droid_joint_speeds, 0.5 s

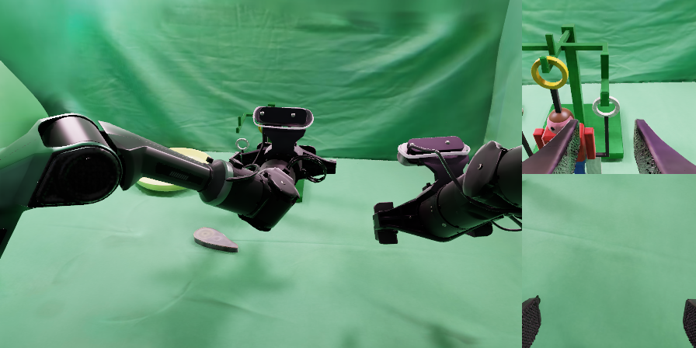R joints 8 70 -32 23 13 -27, 312 -229 128, 67 19 -72, 27 -96 0, 99. L joints -51 127 -89 -75 -54 53, 476 -29 155, 98 2 -20, 1 -100 -2, 39. Camera -273 -99 511, 87 14 -47, 16 -99 0

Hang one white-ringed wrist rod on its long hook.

[0.00, 0.00, 0.00, 0.00, 0.00, 0.00, 0.00, 0.07, 0.08, -0.14, 0.01, 0.07, 0.05, 0.60]
